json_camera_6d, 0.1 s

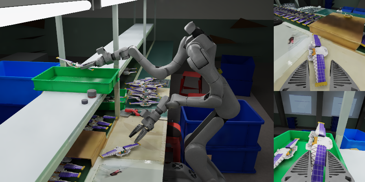R -407 -186 2069, -94 28 19, 8 -37 93, 49. L -23 322 1835, -68 73 -7, -43 -32 85, 72. Camera 1013, 0 -94 -34
{"right": {"position": [-0.407, -0.186, 2.069], "rotation": [-0.333, -0.884, -0.327, 0.078, -0.371, 0.925], "gripper": 0.049}, "left": {"position": [-0.023, 0.322, 1.835], "rotation": [-0.594, -0.606, -0.529, -0.428, -0.319, 0.846], "gripper": 0.072}}

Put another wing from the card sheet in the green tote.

{"right": {"position": [-0.410, -0.187, 2.070], "rotation": [-0.333, -0.886, -0.322, 0.087, -0.369, 0.925], "gripper": 0.008}, "left": {"position": [-0.025, 0.322, 1.835], "rotation": [-0.592, -0.609, -0.528, -0.433, -0.312, 0.846], "gripper": 0.074}}
